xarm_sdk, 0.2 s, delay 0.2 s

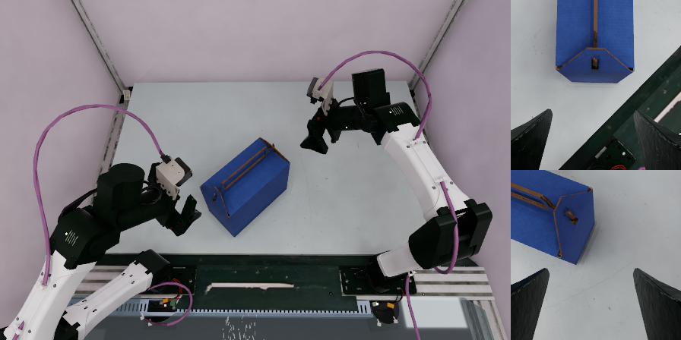R 332 -110 267, 33 79 -52, 92 -39 -2, 82. L 133 191 270, 57 -59 -57, -72 -70 0, 81. Camera -163 11 941, 49 3 -87, 0 -100 -3
right.set_servo_cartesian([331.9, -109.5, 267.3, -178.3, -58.6, 65.5])
right.set_gripper_position(841)
left.set_servo_cartesian([133.2, 190.6, 269.6, -179.7, -54.9, -45.9])
left.set_gripper_position(837)

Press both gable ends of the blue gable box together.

finish()
